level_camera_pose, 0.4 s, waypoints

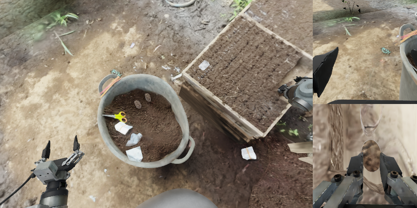R 645 674 317, 40 82 39, 68 2 -74, 19. L -344 549 70, -23 25 94, 97 2 23, 92. Camera 992, 0 94 35, 100 0 0
R661669329540582539568502426019 L414637267477525594597502523092

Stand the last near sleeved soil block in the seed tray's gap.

R661669329540582540568502426037
